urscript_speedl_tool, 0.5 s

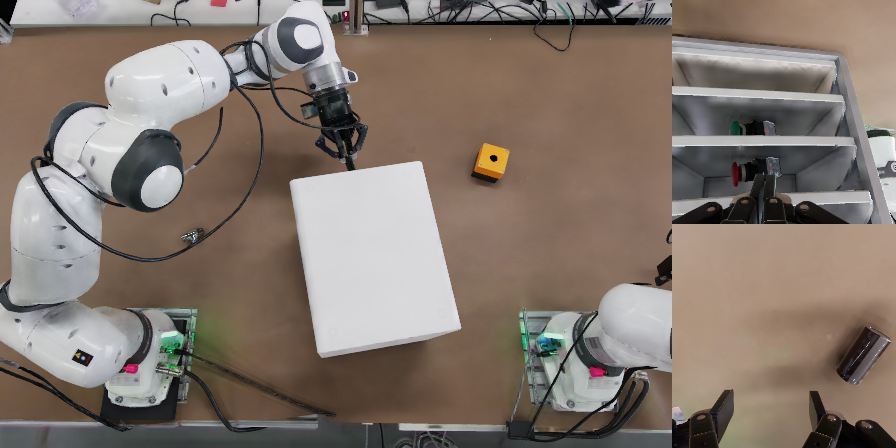R 795 975 168, -5 96 -27, 98 0 -20, 64. L 20 839 421, 28 53 -80, 94 0 33, 1. Camera 1056, -2 95 32, 100 2 0

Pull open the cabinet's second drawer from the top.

speedl(in_tool([0.006, 0.048, 0.005, 0.04, 0.15, 0.23]), a=5) # right
rq_move(63) # right
speedl(in_tool([-0.002, -0.017, 0.079, 0.00, 0.00, 0.00]), a=5) # left
rq_move(253) # left
